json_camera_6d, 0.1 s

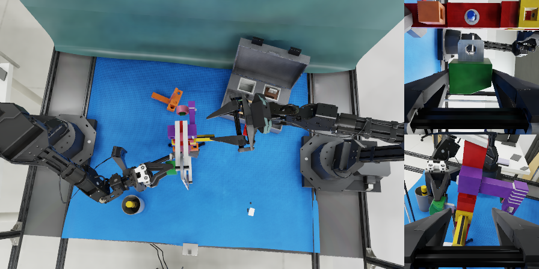R 27 -18 759, -97 16 18, -15 -98 9, 50. L -98 102 866, 93 -35 13, 3 -27 -96, 48. Camera 1047, 1 -25 -97
{"right": {"position": [0.027, -0.018, 0.759], "rotation": [-0.196, -0.062, -0.979, -0.149, -0.985, 0.092], "gripper": 0.050}, "left": {"position": [-0.098, 0.102, 0.866], "rotation": [-0.368, -0.897, 0.243, 0.028, -0.272, -0.962], "gripper": 0.048}}

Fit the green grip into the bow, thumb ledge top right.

{"right": {"position": [0.028, -0.010, 0.768], "rotation": [-0.232, -0.140, -0.963, -0.110, -0.979, 0.169], "gripper": 0.050}, "left": {"position": [-0.076, 0.101, 0.868], "rotation": [-0.358, -0.905, 0.231, 0.022, -0.256, -0.966], "gripper": 0.004}}
